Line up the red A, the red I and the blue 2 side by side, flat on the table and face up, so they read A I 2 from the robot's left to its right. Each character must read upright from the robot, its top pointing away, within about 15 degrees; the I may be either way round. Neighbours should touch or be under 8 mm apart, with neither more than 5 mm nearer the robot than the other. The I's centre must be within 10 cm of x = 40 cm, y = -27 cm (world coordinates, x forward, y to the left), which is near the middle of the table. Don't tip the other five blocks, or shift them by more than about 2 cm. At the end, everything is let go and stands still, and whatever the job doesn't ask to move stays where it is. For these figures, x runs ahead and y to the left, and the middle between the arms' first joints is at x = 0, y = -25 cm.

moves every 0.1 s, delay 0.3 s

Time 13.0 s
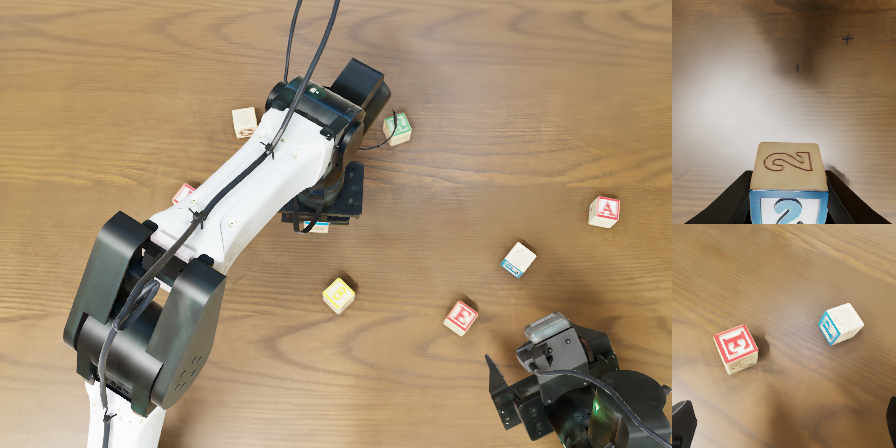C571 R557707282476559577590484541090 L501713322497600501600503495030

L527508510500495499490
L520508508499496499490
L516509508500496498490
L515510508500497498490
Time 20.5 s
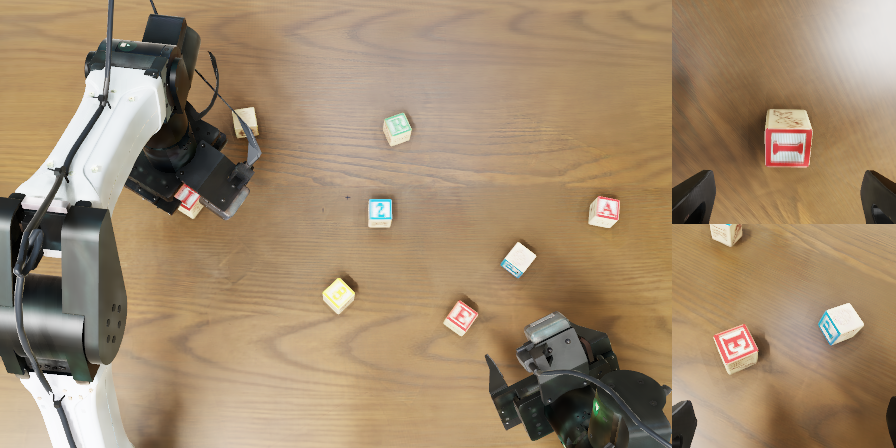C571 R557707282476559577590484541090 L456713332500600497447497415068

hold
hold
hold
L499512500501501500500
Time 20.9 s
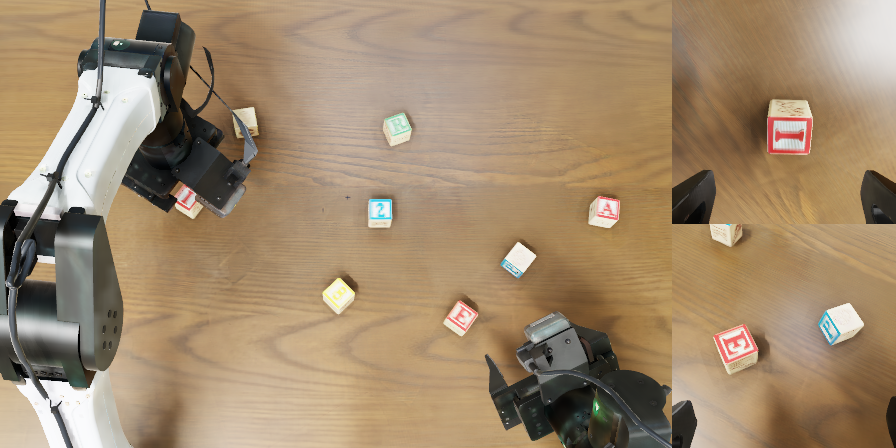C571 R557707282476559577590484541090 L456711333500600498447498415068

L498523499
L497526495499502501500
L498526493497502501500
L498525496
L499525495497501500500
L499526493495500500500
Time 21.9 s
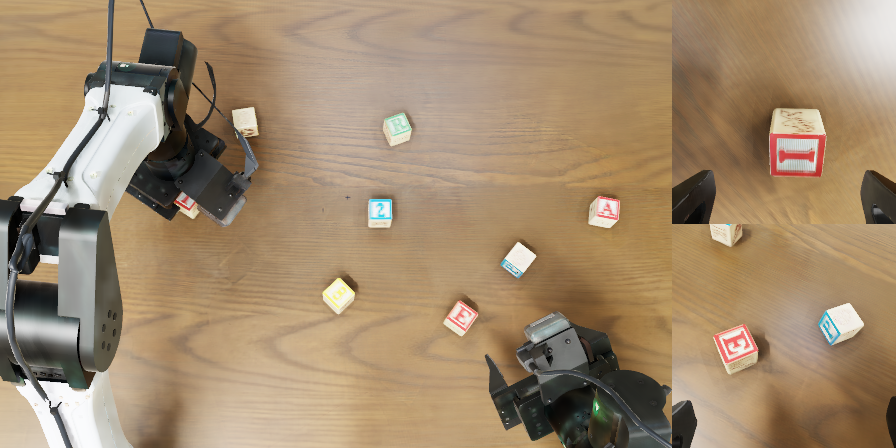C571 R557707282476559577590484541090 L456718334500600503445503417068

L499526492494500500500
L499526492494500500500
L499526492494500500500
L500524491494500500500
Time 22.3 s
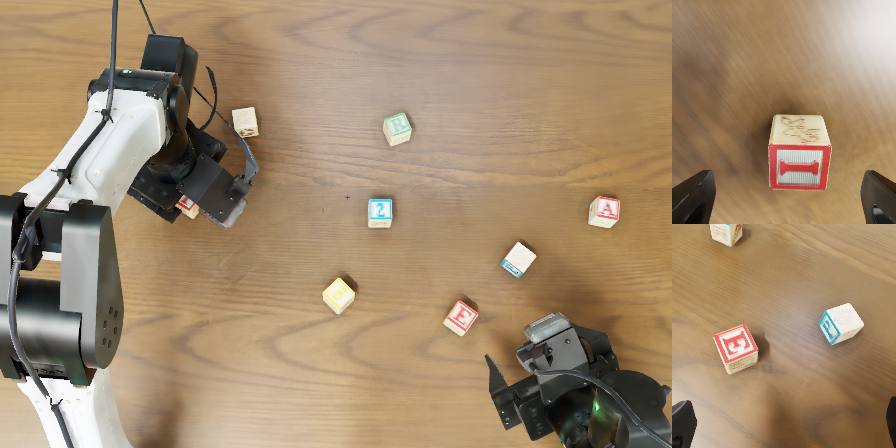C571 R557707282476559577590484541090 L455721334500600503445503417068

L500521491494500500500
L500519492494500500500
L500519492494500500500
L500519492495500500500
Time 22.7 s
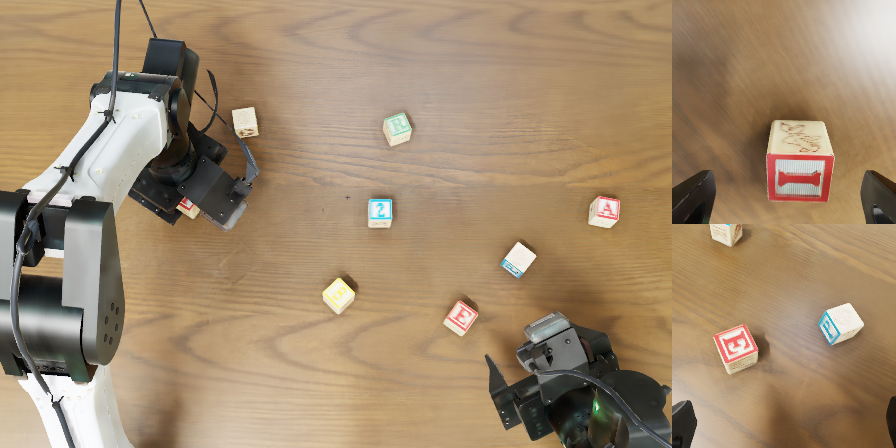C571 R557707282476559577590484541090 L455723334500600503445502417068

L500515493496500500500
L500508496
L500503499
hold
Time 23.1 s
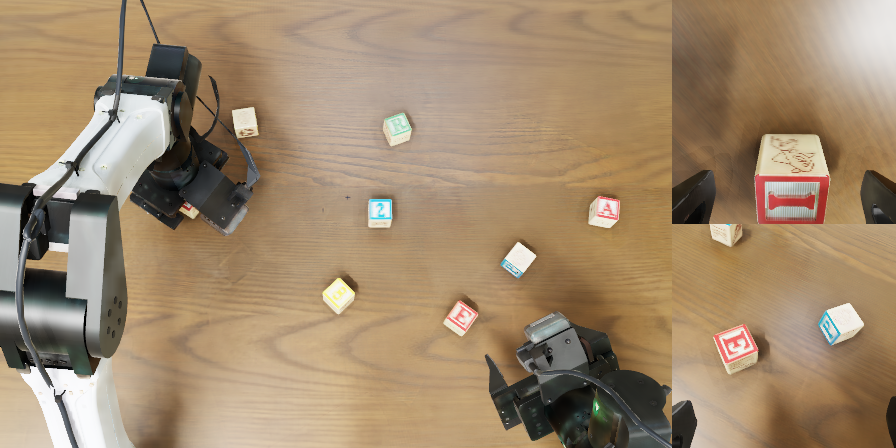C571 R557707282476559577590484541090 L455727332499600499445499417068

hold
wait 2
L500501500500500500460
L501500500500500500460
L501500500500500500472
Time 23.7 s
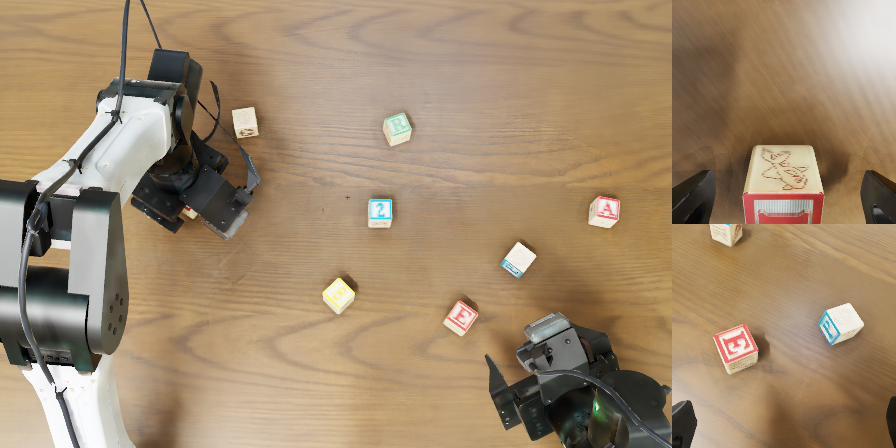C571 R557707282476559577590484541090 L455727332499600499445498417069

L501500500500500500489
L501500500500500500490
L501500500500500500491
hold
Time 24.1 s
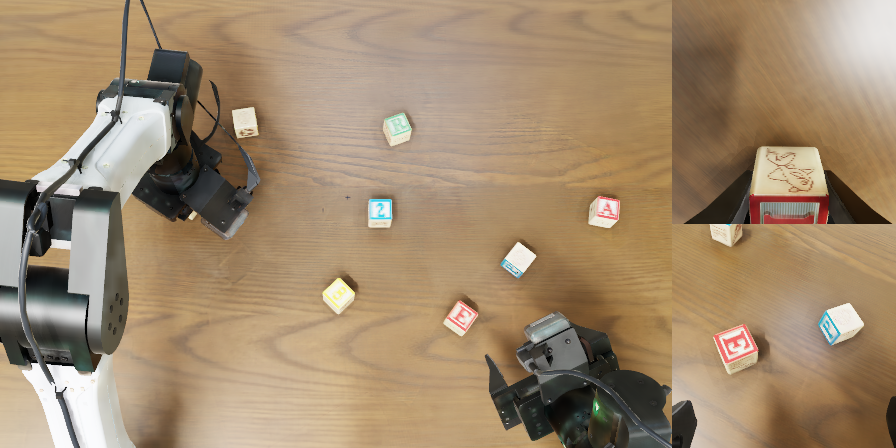C571 R557707282476559577590484541090 L455727332499600499445499417030

L501486504504500500490
L501472508508500499490
L508459508508496499490
L514448507507493499490
L527448507506489499490
L538452512508486499490
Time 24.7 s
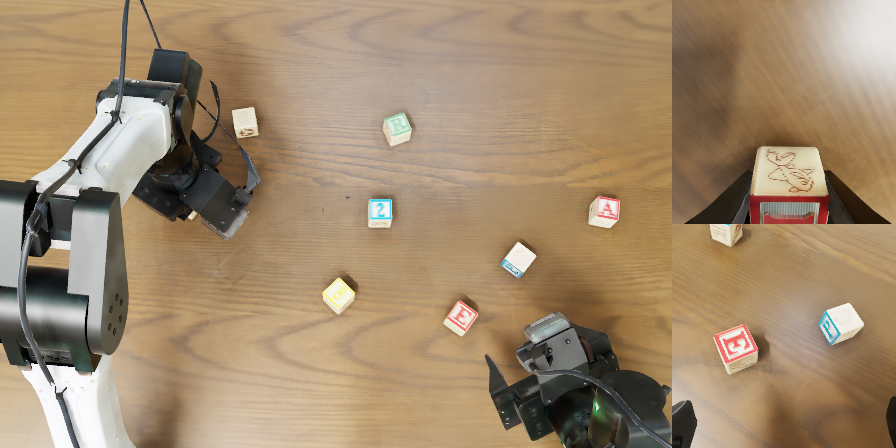C571 R557707282476559577590484541090 L455726332500600500445499416030

L546461509507484499490
L547467507507482499490
L546473507506481499490
L547478505505480499490
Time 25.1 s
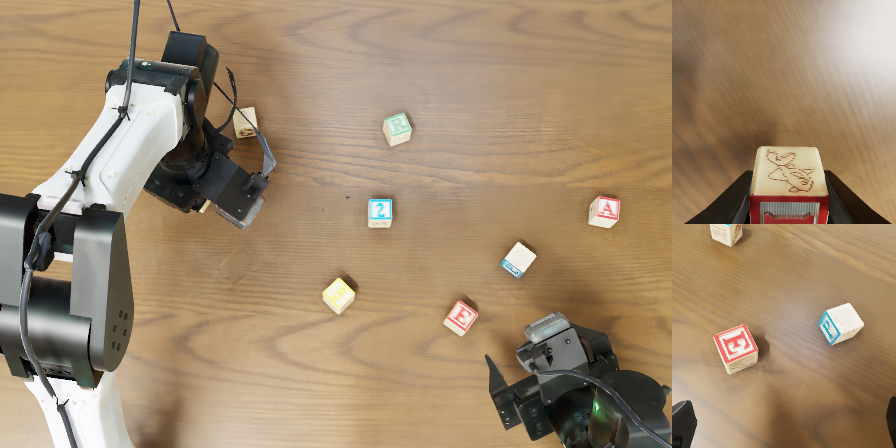C571 R557707282476559577590484541090 L464716331499600498453498412030

L547484504504480499490
L547492502502480500490
L546496501500480500490
L544496501501481500490
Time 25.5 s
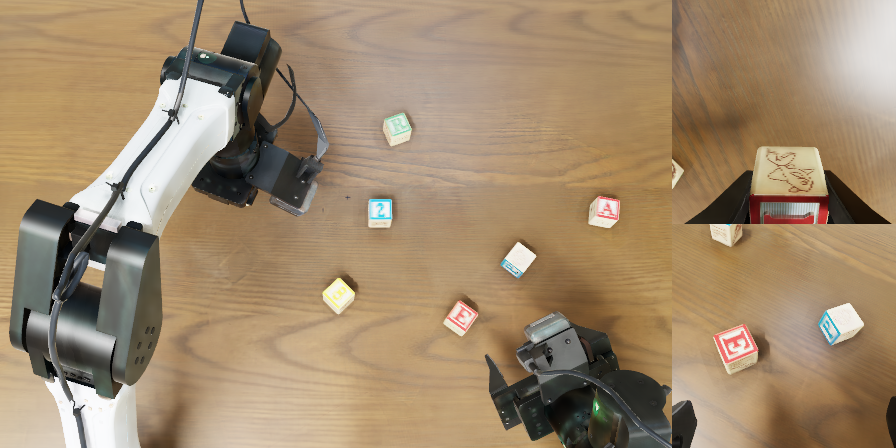C571 R557707282476559577590484541090 L478711331500600501467501406030

L532494503502484500490
L528494503503486499490
L526494504503488499490
L527495503502489499490
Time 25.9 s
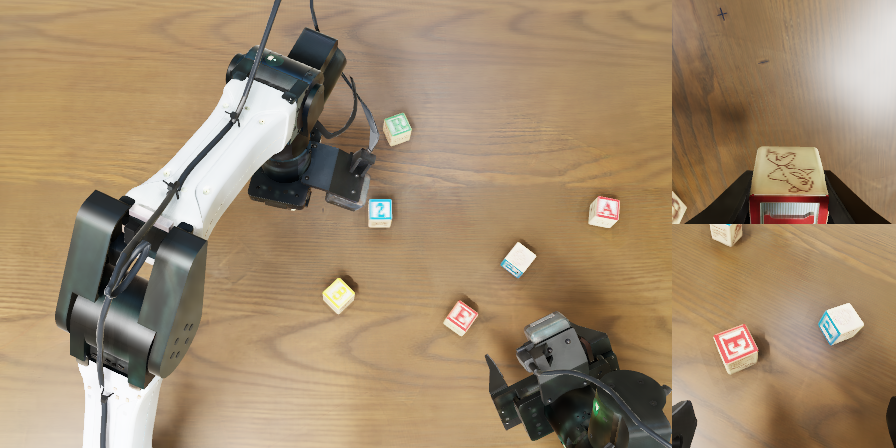C571 R557707282476559577590484541090 L491713329499600498482498402029

L526495502502491500490
L520494502502493499490
L517493503503494499490
L515493504503494499490
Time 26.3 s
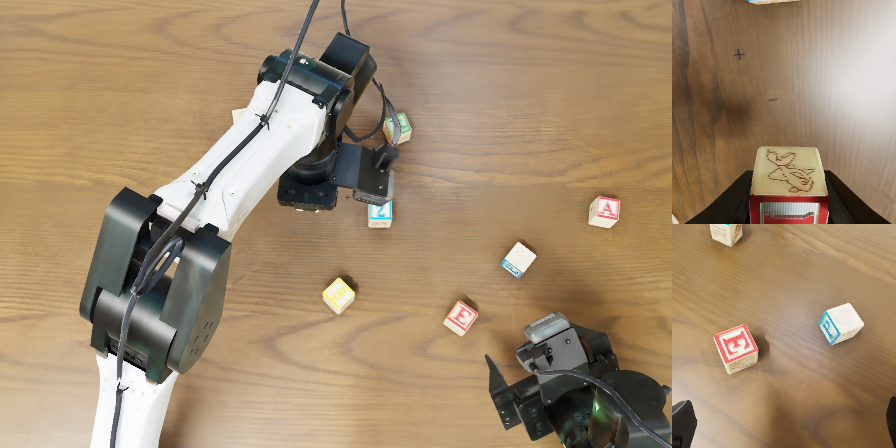C571 R557707282476559577590484541090 L497715328498600497492497400029

L517493503503495499490
L517494502502495499490
L517494502502496499490
L516494503502496499490
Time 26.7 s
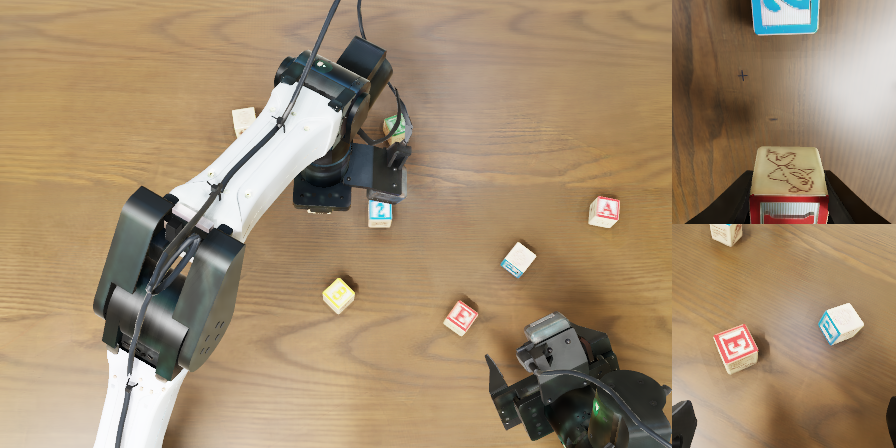C571 R557707282476559577590484541090 L500715328498600498497498400029

L514493503502497499490
L511492503503498499490
L510491503503499499490
L509491503503499499490
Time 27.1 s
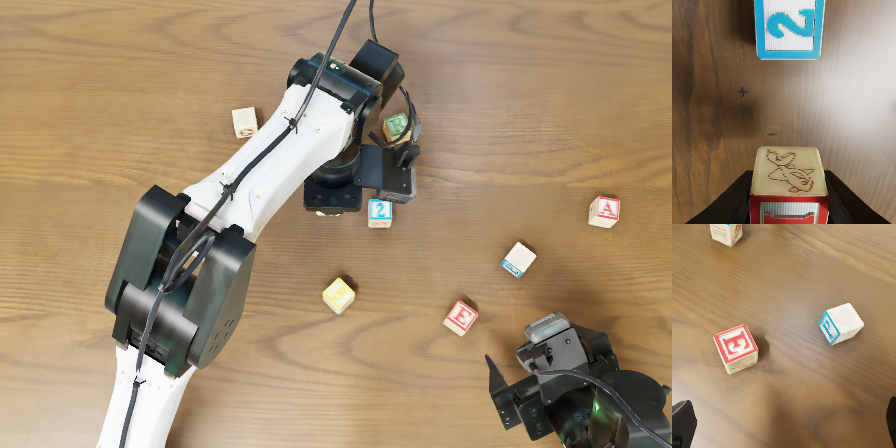C571 R557707282476559577590484541090 L502716328498600497500497400029

L509491503503499499490
L509491503503499499490
L507492502
L503495502
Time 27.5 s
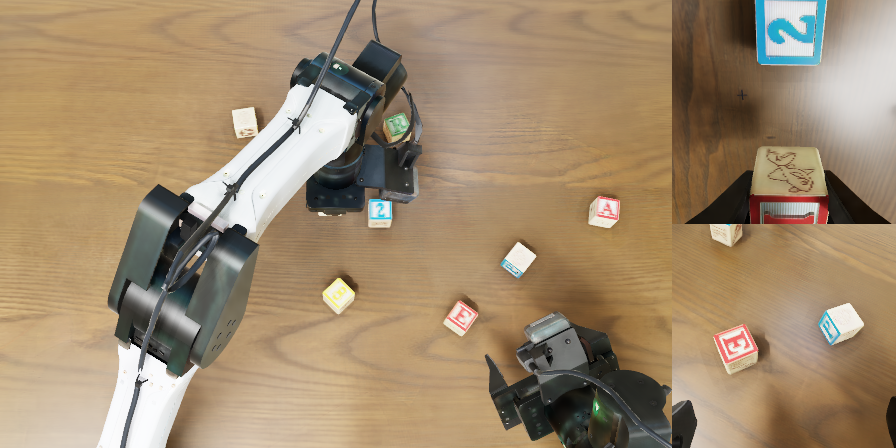C571 R557707282476559577590484541090 L503716328498600497501497400029

L501497501
L500498501
hold
hold
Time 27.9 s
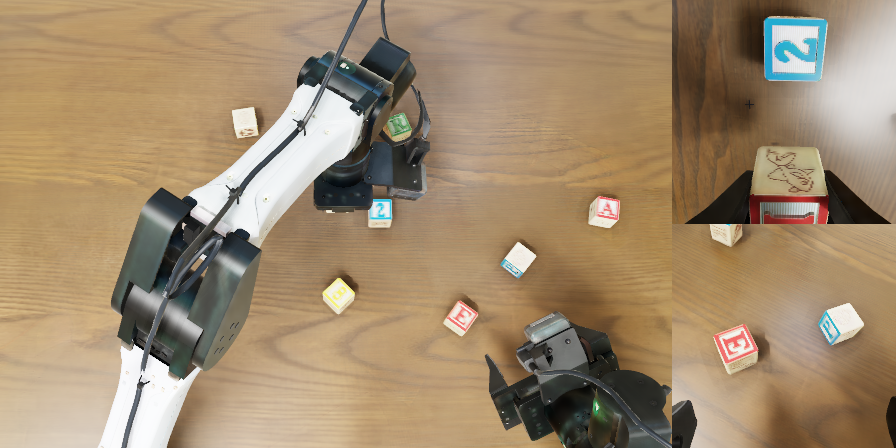C571 R557707282476559577590484541090 L505714329499600499501499400029

hold
L504504499
L508510498
L507519497
L504526498
L498527496497500501490
L496528492496500502490
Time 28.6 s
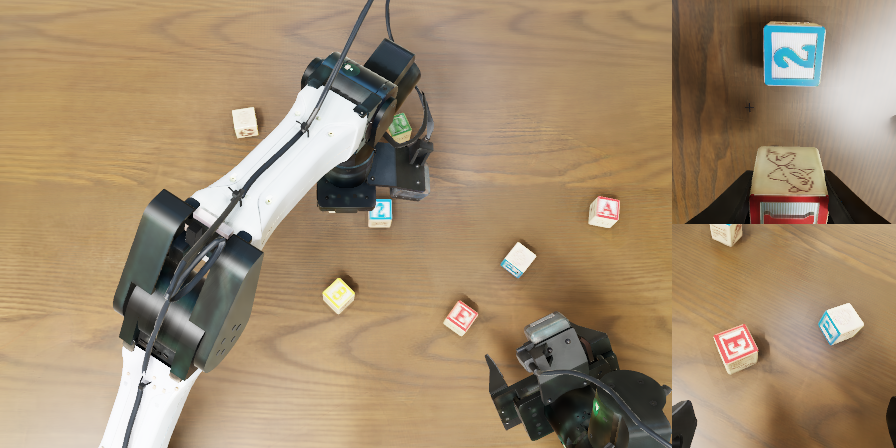C571 R557707282476559577590484541090 L507715329500600501501501400029

L498526493496500502490
L498522493496500502490
L501520493496500502490
L503518494
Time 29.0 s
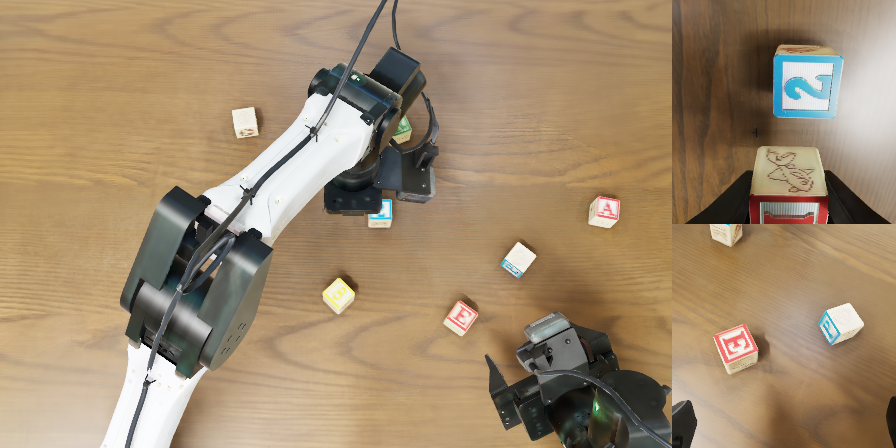C571 R557707282476559577590484541090 L508720330500600502501502400029

L504515495
L505512497
L506510498
L506508500
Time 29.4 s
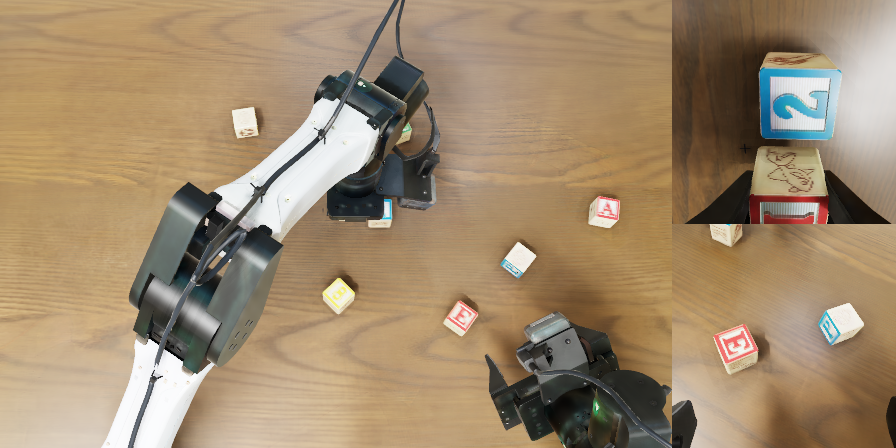C571 R557707282476559577590484541090 L509723328498600499501499400029

L505507501
L504506502
L502505501
L502505501
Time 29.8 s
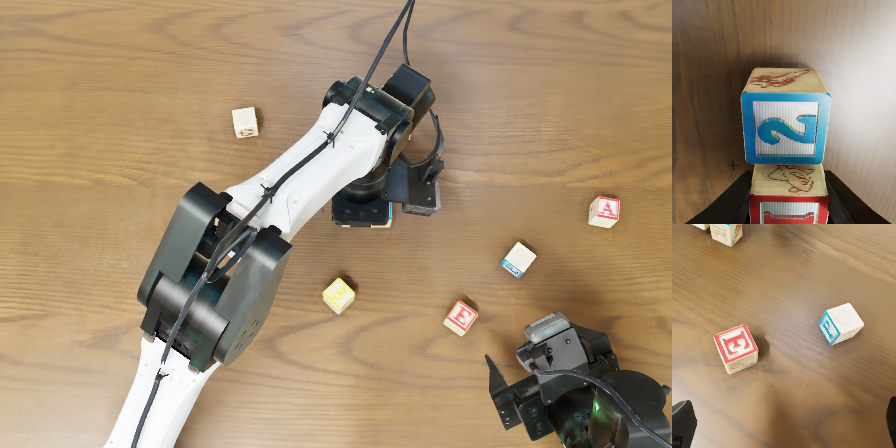C571 R557707282476559577590484541090 L510725327498600498501498400029

L502505501
L502505501
L501504500
L501503500
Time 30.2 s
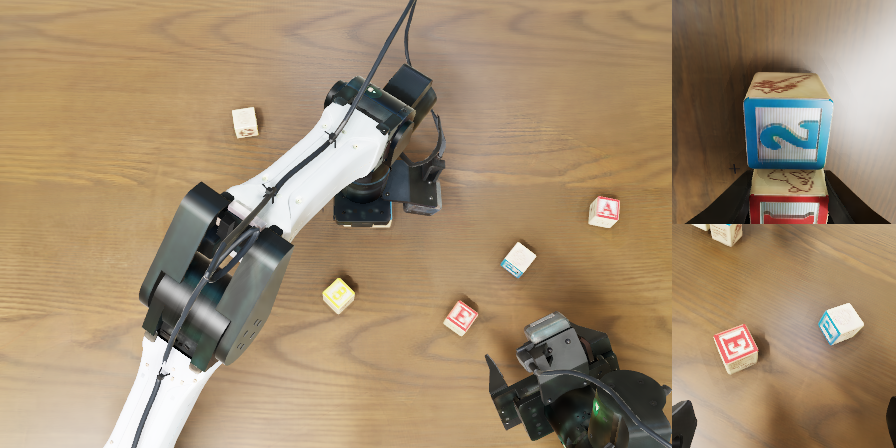C571 R557707282476559577590484541090 L511725328498600499501499400029

hold
hold
hold
hold
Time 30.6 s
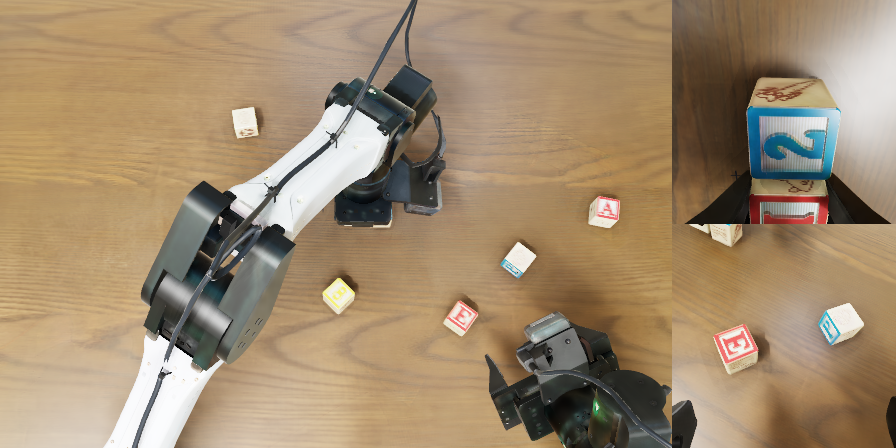C571 R557707282476559577590484541090 L511726328498600499501499400029

hold
R506501508497498496480 L500499499500500499540
R512501516494496492480 L500498499500500499540
R517503523489491487491 L501490500502500498524
R517497528489485485500 L502481502504500497500
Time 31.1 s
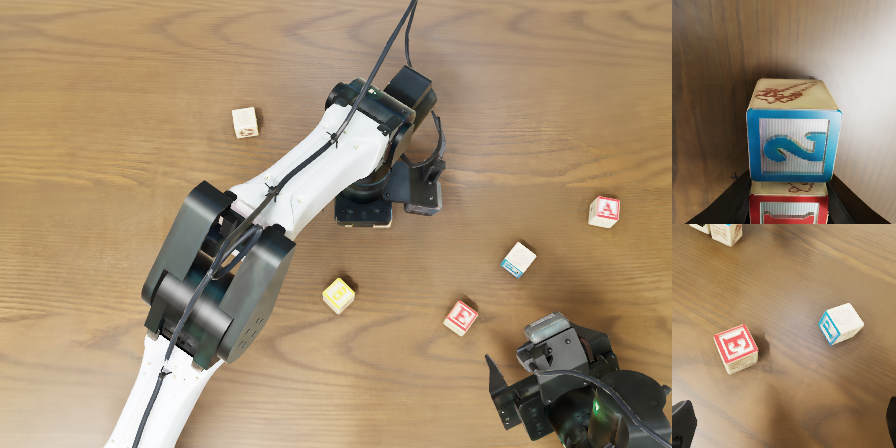C571 R558706283476559577590483540079 L511726328498600499501499400046

R518493533491482484500 L503467504506500495500
R519492536492480484500 L504453505509500493500
R520492537492480484500 L499442503508498494500
R522491539492480484500 L492438499506495495500
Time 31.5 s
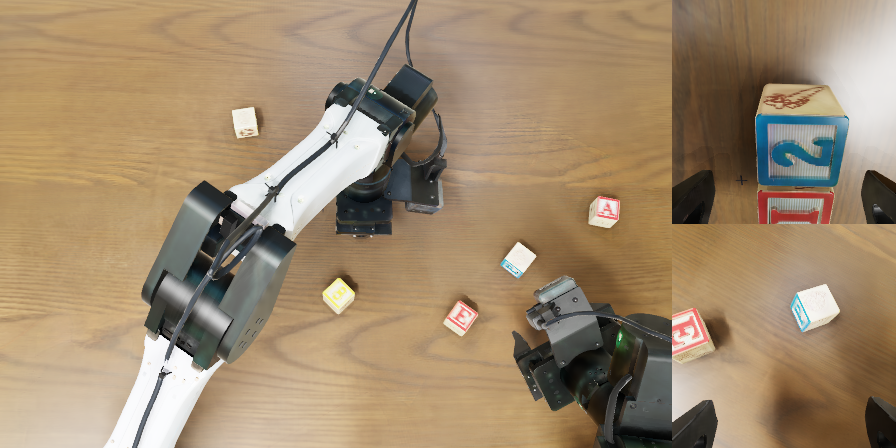C571 R566710290482575564586480548070 L511726329499600500501500400069

R524492539491481485500 L480447495503493497500
R527494538491481484500 L472453495503491497500
R529496538490482484500 L462460493502489497500
R530498537489482484500 L453468490500487498500
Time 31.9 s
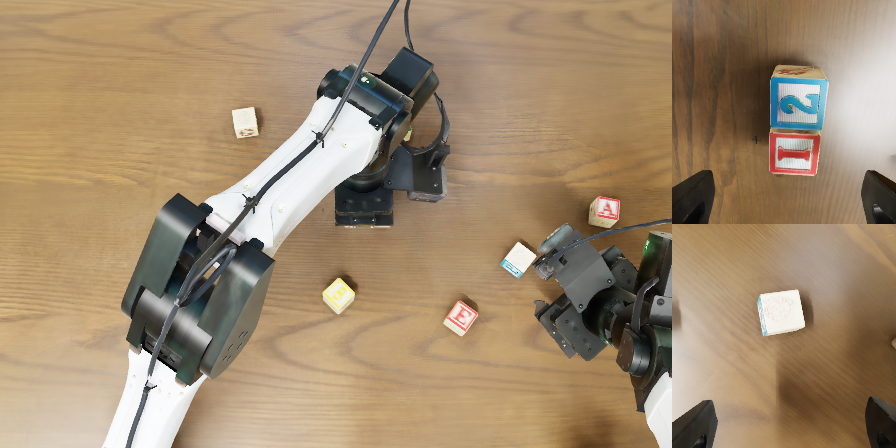C571 R572709302482586547573479566070 L511713328502600504503504400069

R531499538489482485500 L450477487498487500500
R532500538489482486500 L451482484498488500500
R532502536488481487500 L451485483498489500500
R531504535488481488500 L451485483499489499500
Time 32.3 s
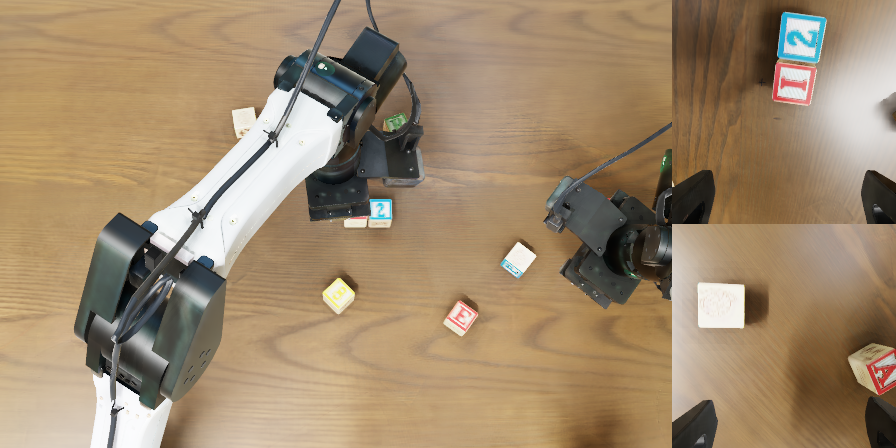C571 R580709313487594530557482580070 L500703326503600505514505401069

R527505529487481489500 L451486484500488499500
R524506525487481489500 L452488484500489499500
R519505518488483491500 L453490485500489499500
R515505514490485492500 L453492484500489499500
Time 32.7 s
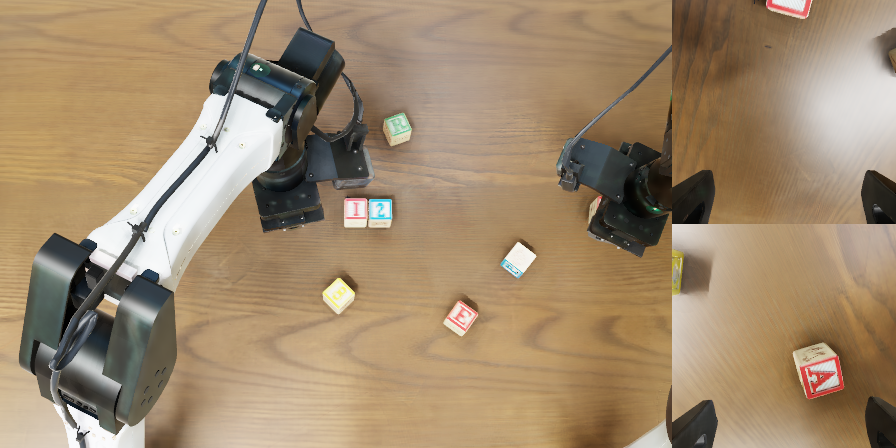C571 R588710324492599513540491591070 L485701322502600502525502403069

R510503508494490494500 L453494484500490500500
R506502506497493496500 L453494483500490500500
R502502503498495498500 L454495483500491500500
R501502503499497499500 L454496483500492500500
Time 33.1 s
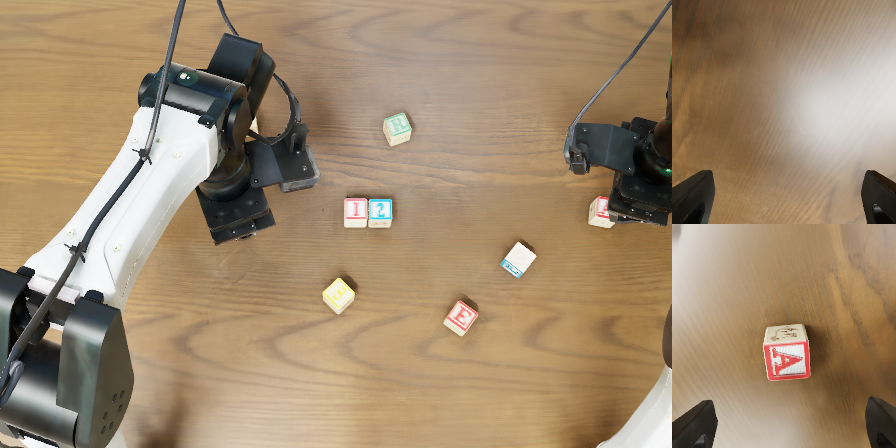C571 R594712328498600500528500596070 L471700318501600501538500408069

R500504502499497499500 L454498482500492500500
R500504502 L454499482500492500500
R499503502 L457500482500493500500
R499501502 L461500483500494500500
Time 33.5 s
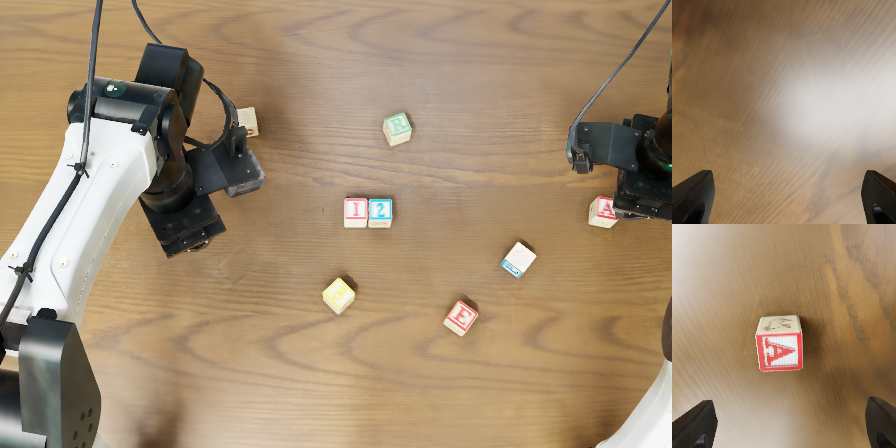C571 R594711328500600500525500597070 L456700315501600500550499413069

L470500485501496500500
L475500486501497501500
L479499487501498501500
L480499488500498501500
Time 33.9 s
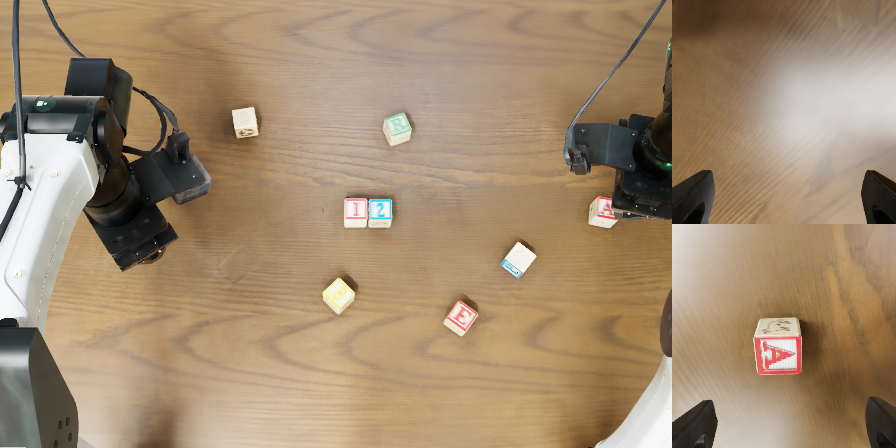C571 R594712329500600499523501597070 L444701312501600499558498419069

L482499489500498501500
L484499489
L487499489500499501500
L487499489501498501500
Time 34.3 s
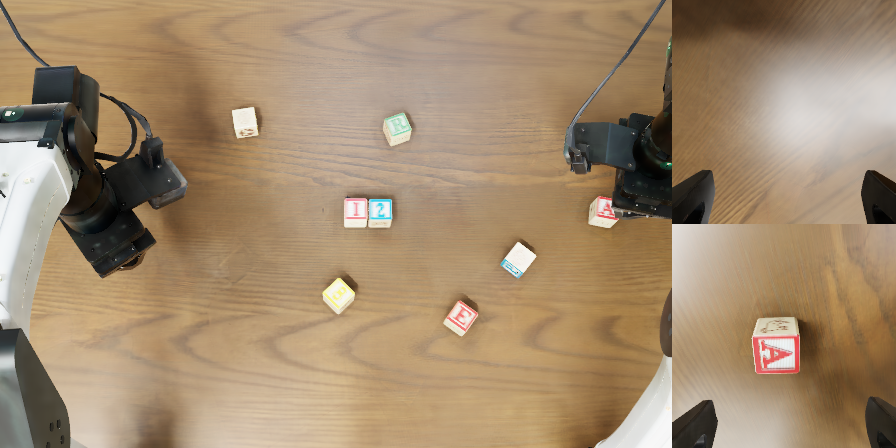C571 R594712329500600499523501597070 L439702310501600498561498421069

L487499489501498501500
L486499489500497501500
L488498490
L491498491
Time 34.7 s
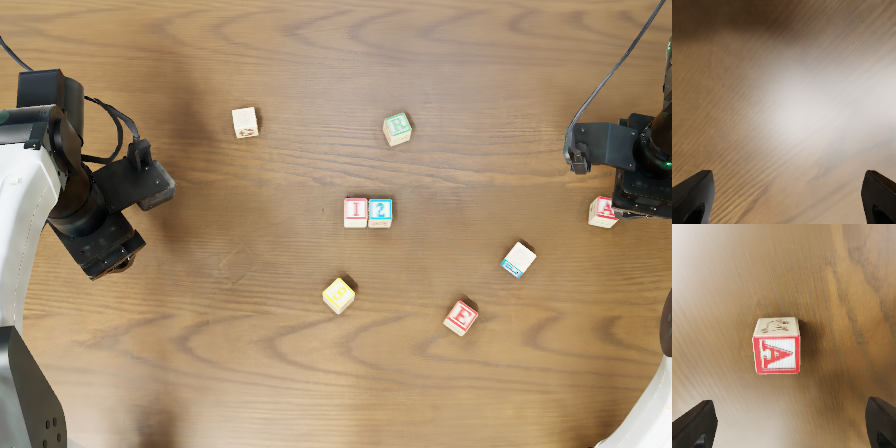C571 R594712329500600499523501597070 L436703310501600498563498423069

L493498491
L494498491
L494498491
L496497493
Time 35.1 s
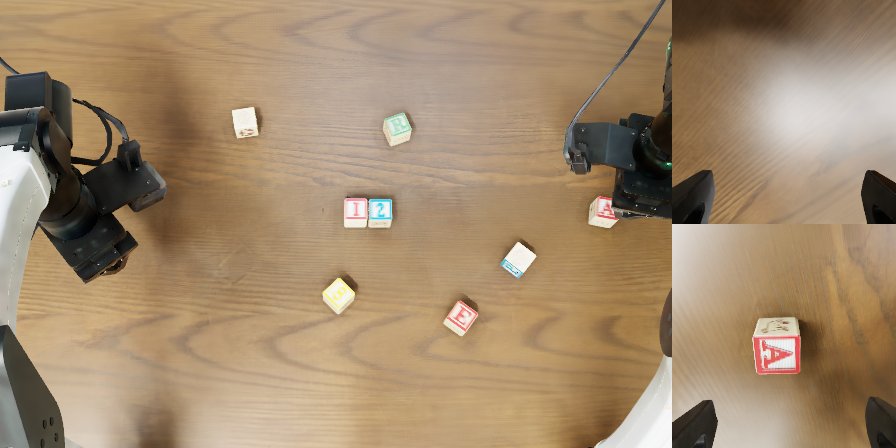C571 R594712329500600499523501597070 L434703309501600498565498424069

L497497496
L498499497
L498501498
hold
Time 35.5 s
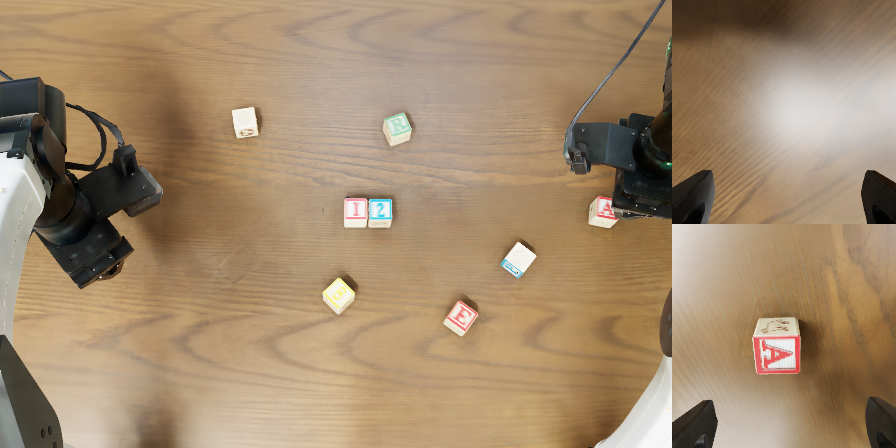C571 R594712329500600499523501597070 L433702308501600499564499424069

hold
hold
hold
R498512497500499500500
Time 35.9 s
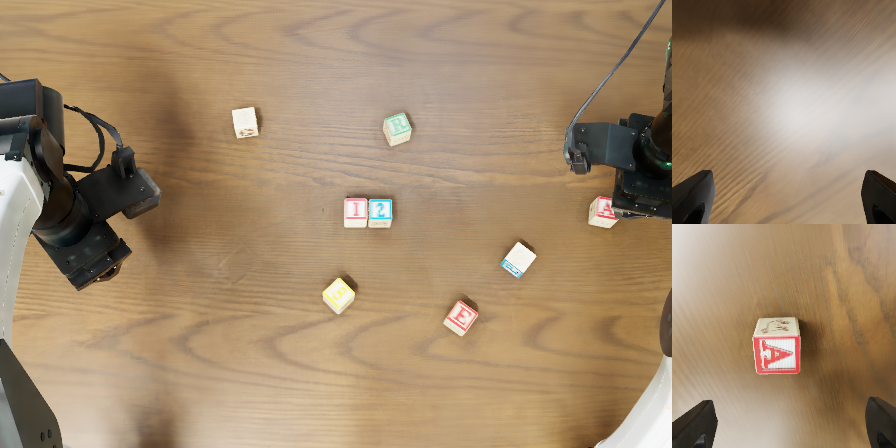C571 R594712329500600499523501597070 L433702307500600498564499423069

R496522495500497500500
R495524492498497501500
R496525488496498501500
R498524492498499501500
R498523491497499501500
R497521490496499501500
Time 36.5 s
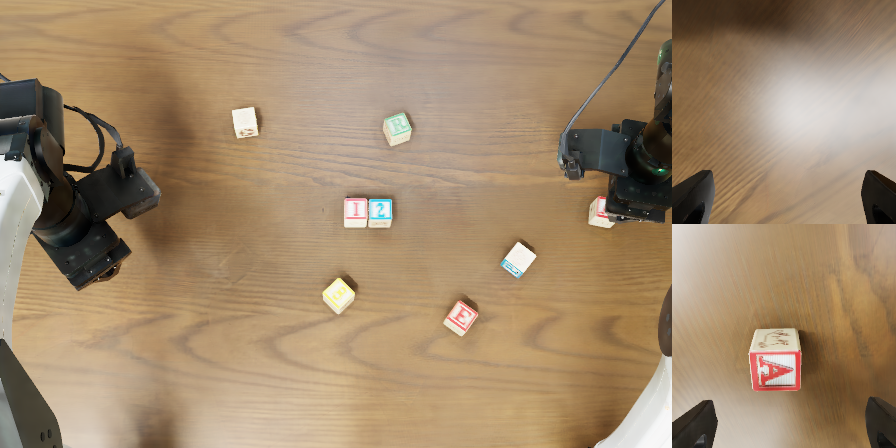C571 R593716329501600501522499598070 L433702307500600498564499423069

R498519492497499501500
R498518492
R498518491
R498515491
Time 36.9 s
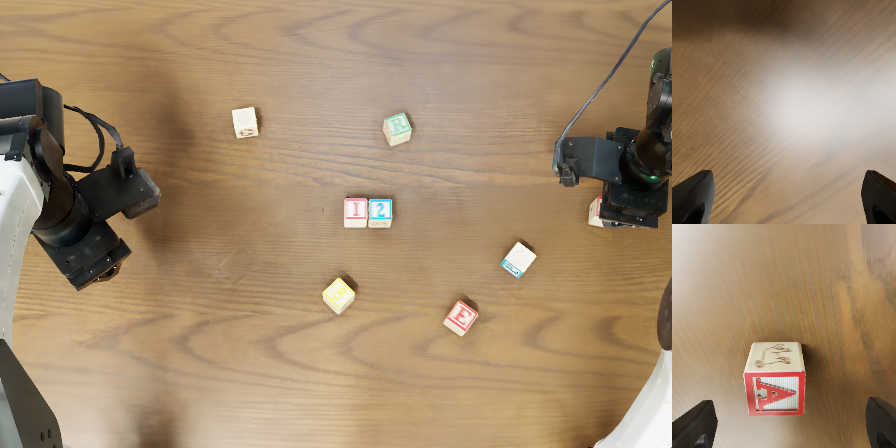C571 R593721329501600500522500598070 L433702307500600498564499423069

R498514491
R498515492
R498515492
R498513491497499501500
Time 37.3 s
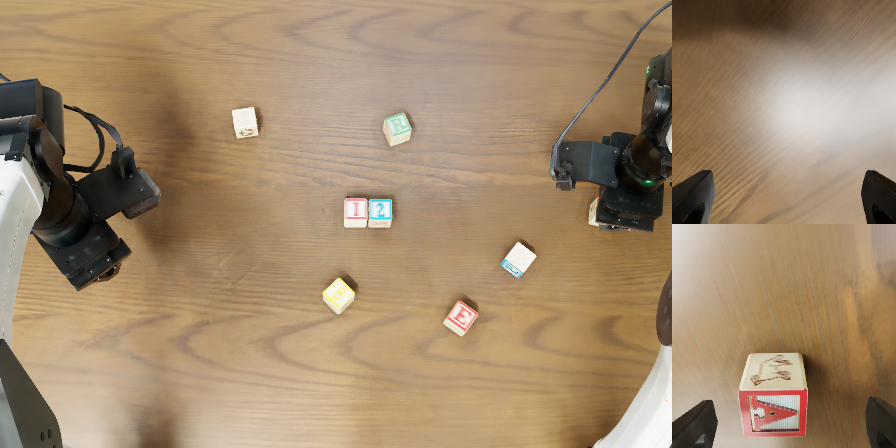C571 R593724329501600500522500598070 L433702307500600498564499423069

R498510491
R498508491
R498508492
R498508492
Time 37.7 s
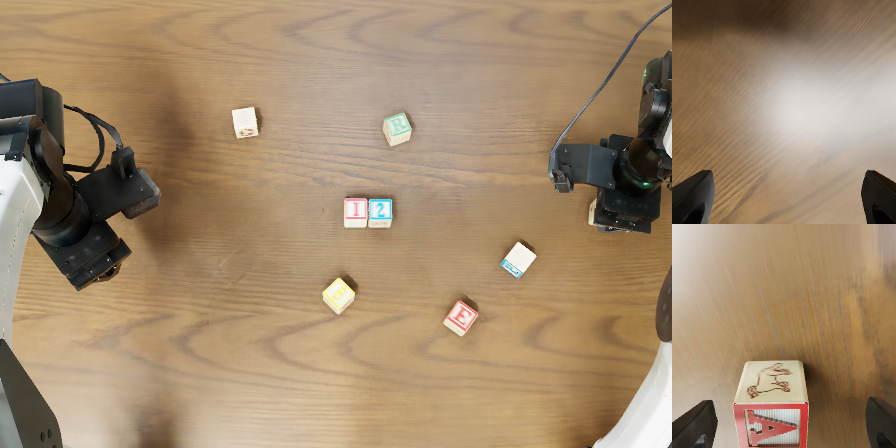C571 R593725329500600500522500598070 L433702307500600498564499423069

R498506494
R499503496
R499502498
hold
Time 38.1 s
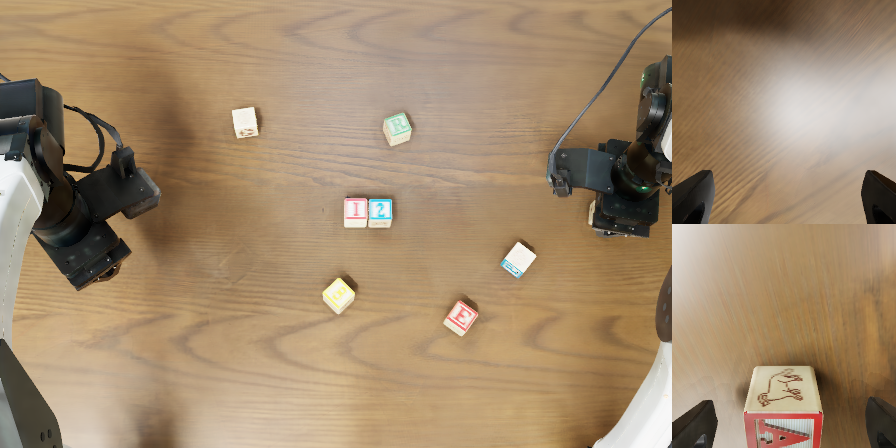C571 R593727328500600498521502598070 L433702307500600498564499423069

hold
hold
R500500500500500500460
R500500500500500500460
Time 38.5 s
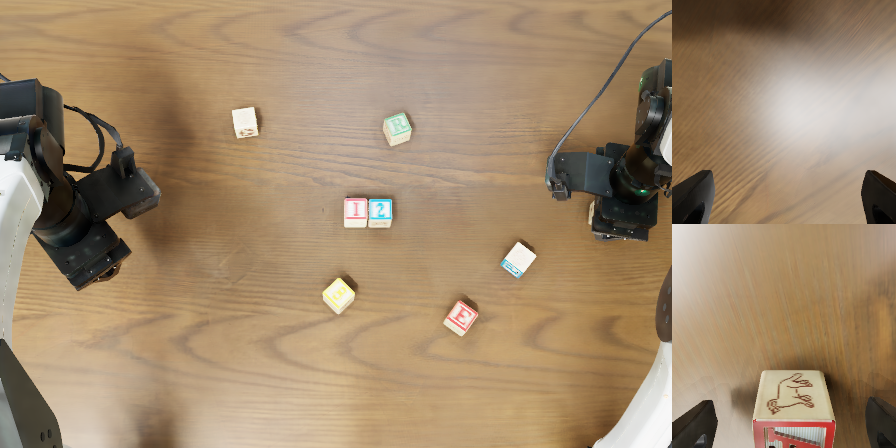C571 R593727327500600498521502598070 L433702307500600498564499423069

R500500500500500500471
R500500500500500500489
R500500500500500500491
R500500500500500500491
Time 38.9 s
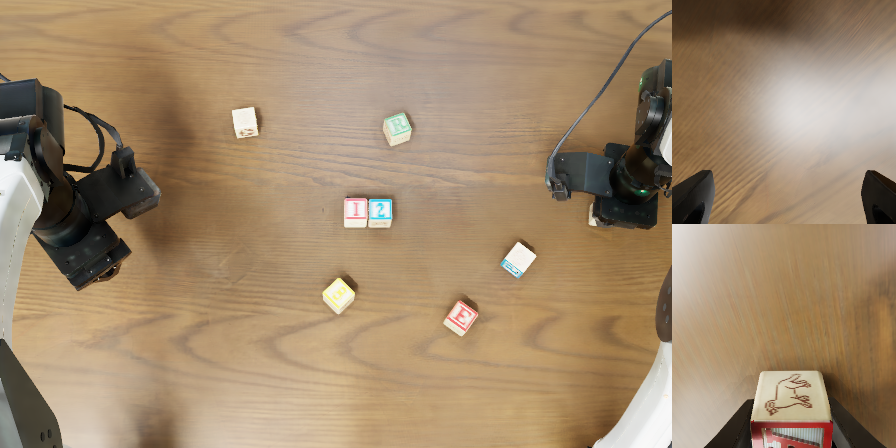C571 R593727327500600498521502598030 L433702307500600498564499423069

R500500500500500500491
R501485504505500499490
R502471509509500498490
R494460508508499498490
R486450508507498498490
R474452508506498499490
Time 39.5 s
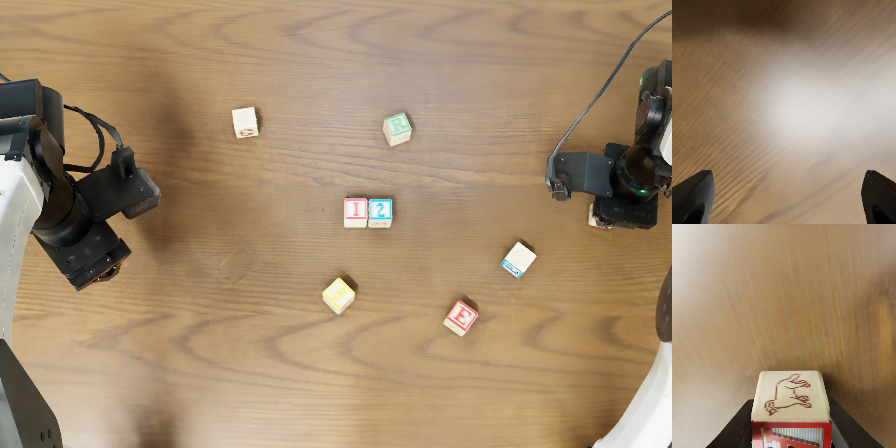C571 R593727327500600498521501598030 L433702307500600498564499423069

R468456513508498498490
R464462513507499498490
R462466511507500499490
R463470511507501499490
